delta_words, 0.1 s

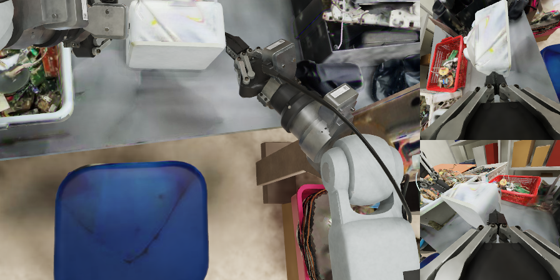R 157 715 313, -54 39 75, 84 12 54, 0. L 7 707 312, 52 79 33, 8 34 -94, 0. Camera 849, 18 96 20, 98 -19 0

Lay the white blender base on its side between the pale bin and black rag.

R left 18 up 21 near 21 tipaway 2 ccw 2 tipleft 3 L right 30 up 26 near 20 tipaway 4 cw 3 tipright 5
